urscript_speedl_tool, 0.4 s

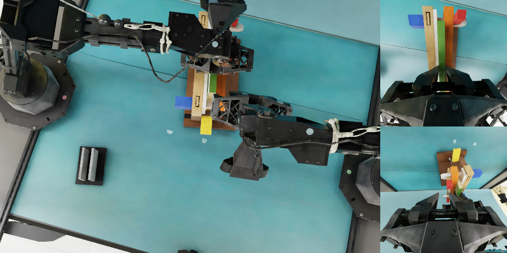R 113 760 236, -3 87 49, -99 -9 10, 28. L 54 806 342, 0 97 25, 100 2 -8, 15. Camera 979, 0 97 23, 100 0 0

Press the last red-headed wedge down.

speedl(in_tool([0.001, 0.015, 0.026, 0.00, -0.01, -0.01]), a=5) # right
rq_move(141) # right
speedl(in_tool([0.000, 0.000, 0.000, 0.00, 0.00, 0.00]), a=5) # left
rq_move(255) # left
